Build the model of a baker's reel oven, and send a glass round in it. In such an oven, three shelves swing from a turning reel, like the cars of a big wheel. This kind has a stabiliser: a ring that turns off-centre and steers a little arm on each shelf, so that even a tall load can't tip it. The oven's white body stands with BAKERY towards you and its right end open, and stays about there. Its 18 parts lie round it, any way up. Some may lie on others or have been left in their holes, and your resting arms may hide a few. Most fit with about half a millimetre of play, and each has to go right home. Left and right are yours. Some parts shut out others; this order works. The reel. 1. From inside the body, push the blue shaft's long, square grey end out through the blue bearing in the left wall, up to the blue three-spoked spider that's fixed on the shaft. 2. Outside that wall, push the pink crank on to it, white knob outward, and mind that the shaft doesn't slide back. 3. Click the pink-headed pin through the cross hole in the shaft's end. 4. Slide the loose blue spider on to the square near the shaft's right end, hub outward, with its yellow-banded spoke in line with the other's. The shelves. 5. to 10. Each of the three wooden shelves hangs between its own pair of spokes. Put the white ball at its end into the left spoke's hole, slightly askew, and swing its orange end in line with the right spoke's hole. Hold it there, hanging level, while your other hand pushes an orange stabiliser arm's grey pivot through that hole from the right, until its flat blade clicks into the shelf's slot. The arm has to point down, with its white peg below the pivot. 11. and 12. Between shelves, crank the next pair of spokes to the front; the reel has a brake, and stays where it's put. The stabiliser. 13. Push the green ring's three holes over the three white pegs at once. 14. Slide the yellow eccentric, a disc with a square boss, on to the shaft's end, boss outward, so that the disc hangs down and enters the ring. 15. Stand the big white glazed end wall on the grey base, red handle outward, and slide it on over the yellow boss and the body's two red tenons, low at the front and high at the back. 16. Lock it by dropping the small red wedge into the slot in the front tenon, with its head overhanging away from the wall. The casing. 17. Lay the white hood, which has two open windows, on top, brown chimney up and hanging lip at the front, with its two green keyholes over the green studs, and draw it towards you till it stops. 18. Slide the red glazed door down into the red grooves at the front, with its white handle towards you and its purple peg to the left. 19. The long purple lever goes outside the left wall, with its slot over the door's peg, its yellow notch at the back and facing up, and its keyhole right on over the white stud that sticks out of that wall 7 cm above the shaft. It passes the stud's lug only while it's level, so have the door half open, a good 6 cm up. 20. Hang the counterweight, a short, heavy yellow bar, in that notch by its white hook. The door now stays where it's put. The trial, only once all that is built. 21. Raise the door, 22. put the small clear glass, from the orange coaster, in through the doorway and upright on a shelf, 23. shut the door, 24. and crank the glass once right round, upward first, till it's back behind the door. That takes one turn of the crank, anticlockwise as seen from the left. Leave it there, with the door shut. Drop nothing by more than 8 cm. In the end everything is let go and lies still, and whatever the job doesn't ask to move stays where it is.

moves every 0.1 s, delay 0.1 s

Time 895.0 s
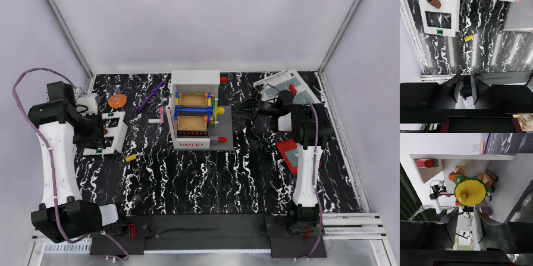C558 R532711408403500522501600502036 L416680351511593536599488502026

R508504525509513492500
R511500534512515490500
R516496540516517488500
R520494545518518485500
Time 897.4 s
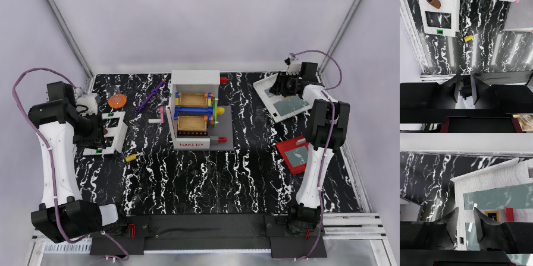C558 R582724447463561571593525527036 L416680351511593536599488502026

R538469495502497473500
R527470496503497480500
R525469496503497482500
R522470495502497484500
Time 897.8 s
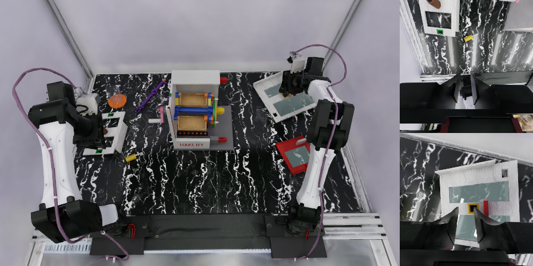C558 R592722445474568569595506530036 L416680351511593536599488502026

R522469497503497484500
R517470499504498488500
R520468497503498486500
R524465495502498484500
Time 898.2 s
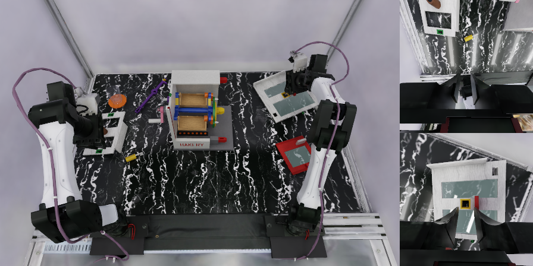C558 R597720444480571567595496532036 L416680351511593536599488502026

R521464497503498486500
R515468498504499489500
R508474498504499493500
R503477499503499495500
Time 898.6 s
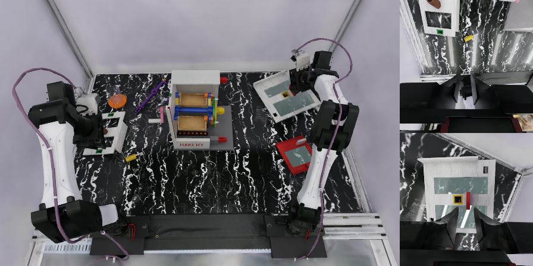C558 R602717444486573567593487534036 L416680351511593536599488502026

R502478499504499497500
R502477500504500497500
R501478501504500497500
R501482502504500498500
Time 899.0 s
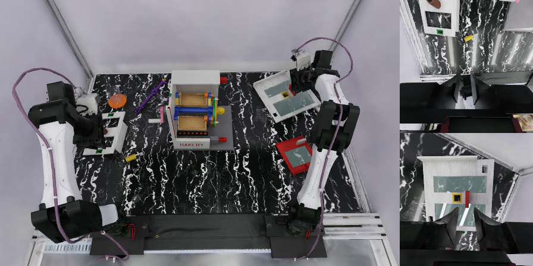C558 R603715443487573567593485535036 L416680351511593536599488502026

R500492501
hold
R499506501
R499506501
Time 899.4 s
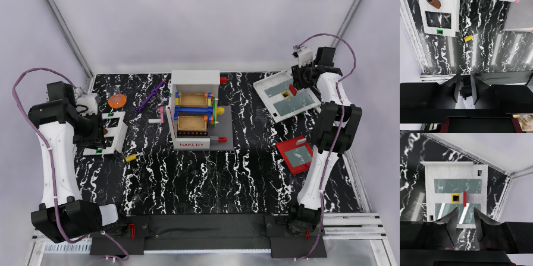C558 R603710443488571569592482534036 L416680351511593536599488502026

R499506501
R499505501
R499505501
R499505501
R500505501
R500505501
R500505501
R499516509501500500500
R500525515502501500500
R500529517
R500536513
